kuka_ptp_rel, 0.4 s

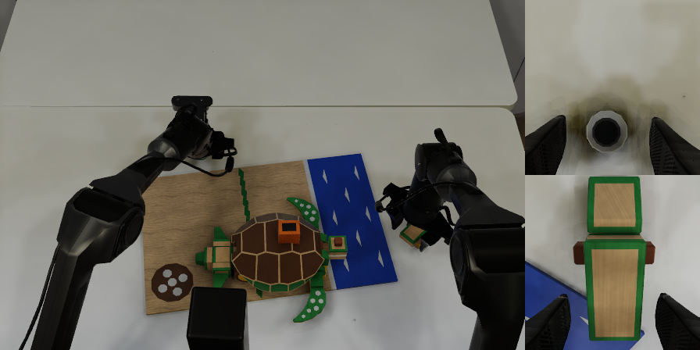R joints 5 114 -76 0 58 48, 368 -271 61, 0 0 -100, -69 -73 0, 54. L joints -22 141 -115 20 42 -37, 565 142 26, 50 4 -87, 7 -100 -1, 54. Camera -239 -34 1082, 58 3 -82, 6 -100 0

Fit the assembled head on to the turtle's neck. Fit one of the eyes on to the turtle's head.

R: PTP_REL {A1 0.01, A2 0.44, A3 0.58, A4 0.00, A5 -1.02, A6 0.00}
R: GRIP(55.7)
L: PTP_REL {A1 0.28, A2 0.91, A3 -0.81, A4 -0.88, A5 -0.20, A6 0.40}
L: GRIP(55.0)
